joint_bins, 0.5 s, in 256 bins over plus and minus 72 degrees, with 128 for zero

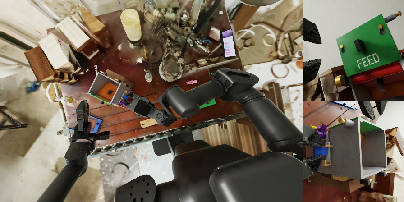R joints -59 -6 78 -114 -95 35 -66, 339 265 161, 51 63 -58, 74 -67 -7, 16. L joints -18 108 -80 -113 -20 17 77, 371 469 215, 92 -35 18, 28 26 -93, 31. Camera 288 136 700, 1 1 -100, -25 -97 -1

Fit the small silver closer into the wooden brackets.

128 128 128 128 128 128 128 0 128 128 128 128 128 128 128 85
